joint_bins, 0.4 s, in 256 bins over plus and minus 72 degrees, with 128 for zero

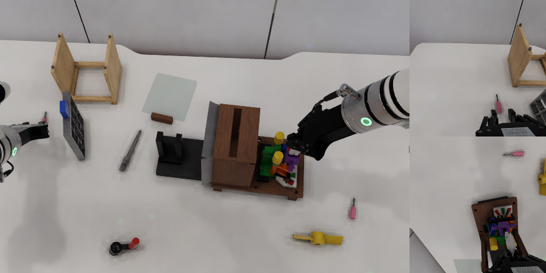R joints 59 79 -136 -67 -80 -54 -44, 414 -81 145, 12 48 -87, -97 23 0, 6. L joints -17 -94 103 63 -35 -35 -16, 476 393 47, 62 7 -78, 10 -99 -1, 25. Camera 94 51 776, 46 2 -89, 4 -100 0

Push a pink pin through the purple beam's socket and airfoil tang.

128 128 128 128 128 128 128 0 128 128 128 128 128 128 128 100
